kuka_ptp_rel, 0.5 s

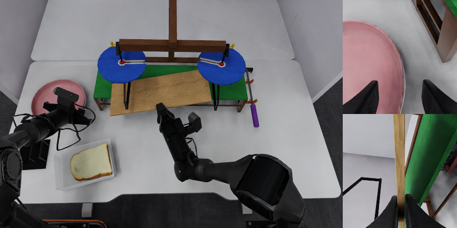R joints 56 118 -52 39 -61 61, 385 23 161, 93 35 -10, -3 -19 -98, 6. L joints 11 107 -49 71 -11 -42, 430 333 71, 66 -7 -75, -33 -92 -20, 42. Camera 13 6 849, 45 -2 -89, -1 -100 2

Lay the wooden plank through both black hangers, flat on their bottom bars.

R: PTP_REL {A1 0.14, A2 -0.03, A3 -0.21, A4 0.67, A5 0.20, A6 -0.28}
R: GRIP(0.0)
L: GRIP(42.1)
